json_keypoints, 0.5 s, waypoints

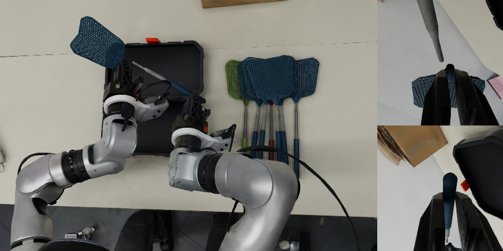R 367 -80 157, 92 0 -40, -34 50 -80, 12. L 426 54 204, 94 13 -32, -33 63 -71, 7. Camera 145 -201 864, 22 17 -96, 2 -98 -17
{"right": {"points": [256.9, -80.1, 204.1, 372.5, -88.3, 169.1, 361.6, -72.5, 143.9]}, "left": {"points": [313.7, 39.3, 242.6, 421.8, 63.0, 194.1, 430.8, 45.7, 213.6]}}

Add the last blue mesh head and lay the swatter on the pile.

{"right": {"points": [256.4, -80.0, 203.4, 369.6, -84.8, 162.7, 362.6, -74.9, 146.9]}, "left": {"points": [311.3, 32.8, 235.2, 425.2, 57.3, 204.5, 430.0, 42.7, 217.3]}}
